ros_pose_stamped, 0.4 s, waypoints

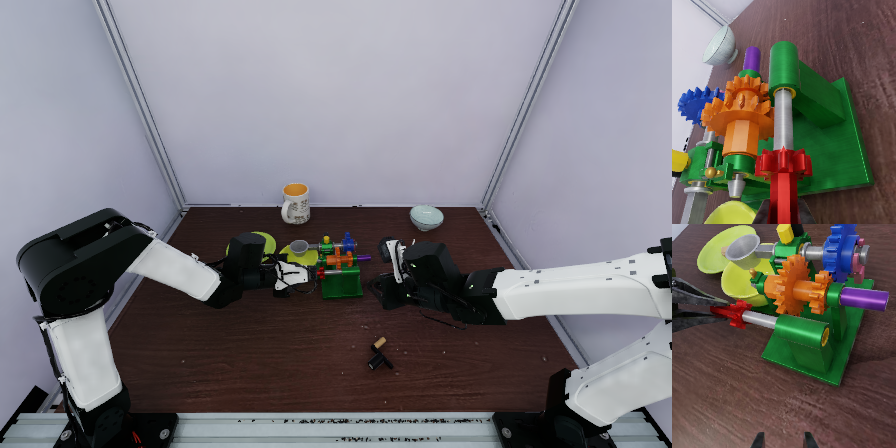R 256 -87 136, 59 58 -56, 48 -81 -33, 20. L 328 67 93, 43 -81 -40, -75 -6 -66, 14. Camera -171 6 665, 77 -1 -63, 0 -100 1
right_pose: {position: {x: 0.2563, y: -0.0866, z: 0.1362}, orientation: {x: -0.869, y: -0.162, z: -0.388, w: 0.260}}
right_gripper: {position: 0.0197}
left_pose: {position: {x: 0.3278, y: 0.0667, z: 0.0930}, orientation: {x: 0.490, y: -0.680, z: 0.540, w: 0.077}}
left_gripper: {position: 0.0136}

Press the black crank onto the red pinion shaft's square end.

right_pose: {position: {x: 0.2565, y: -0.0868, z: 0.1364}, orientation: {x: -0.870, y: -0.160, z: -0.388, w: 0.257}}
right_gripper: {position: 0.0187}
left_pose: {position: {x: 0.3285, y: 0.0570, z: 0.0943}, orientation: {x: 0.494, y: -0.678, z: 0.539, w: 0.077}}
left_gripper: {position: 0.0000}
